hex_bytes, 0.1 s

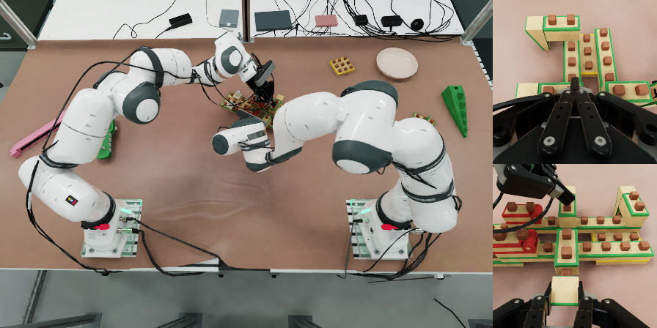R 29 1039 634, 37 72 59, 85 -1 -53, 32. L 98 999 754, 59 71 -37, -52 -1 -85, 0. Camera 1087, -2 91 42, 100 2 0

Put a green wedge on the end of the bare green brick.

82B7FC83481680D7FBFFF800800800800800800FEE
